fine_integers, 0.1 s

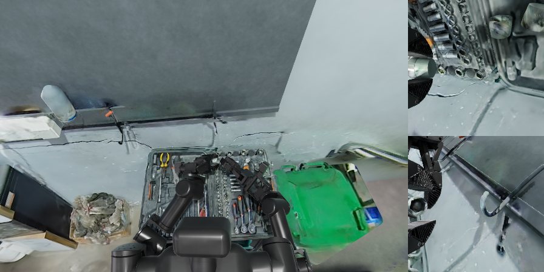R 535 -125 361, 73 68 5, 53 -51 -68, 42. L 543 -78 340, 53 -51 -68, 81 7 58, 31. Camera -85 -8 1469, 57 -1 -82, -4 -100 -1
53532,-12498,36096,-16732,-67,-12844,4202,54327,-7825,34021,17231,15558,692,3085

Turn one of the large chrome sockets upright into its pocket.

53805,-11395,35572,-16691,12,-12923,4236,54328,-7827,34024,17245,15548,708,1844
